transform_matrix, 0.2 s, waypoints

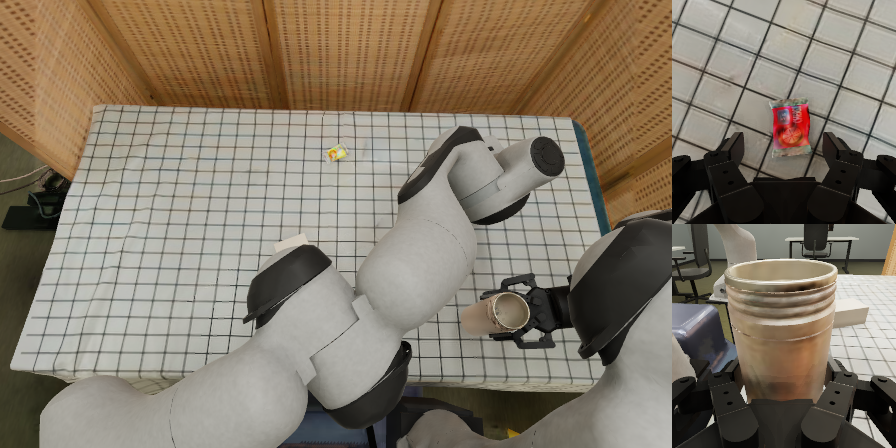R 251 -316 148, -14 94 -30, 99 15 0, 63. L 561 -303 42, 25 13 -96, 40 -92 -2, 68. Camera 149 -17 863, 36 1 -93, 5 -100 1
right matrix: -0.046 0.989 -0.142 0.251 0.301 0.149 0.942 -0.316 0.953 0.001 -0.304 0.148; gripper: 0.063
left matrix: 0.881 0.403 0.247 0.561 0.382 -0.915 0.130 -0.303 0.278 -0.021 -0.960 0.042; gripper: 0.068

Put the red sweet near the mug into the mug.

right matrix: -0.044 0.988 -0.147 0.251 0.305 0.154 0.940 -0.316 0.951 -0.003 -0.309 0.149; gripper: 0.024
left matrix: 0.865 0.415 0.281 0.570 0.393 -0.910 0.133 -0.307 0.311 -0.005 -0.950 0.026
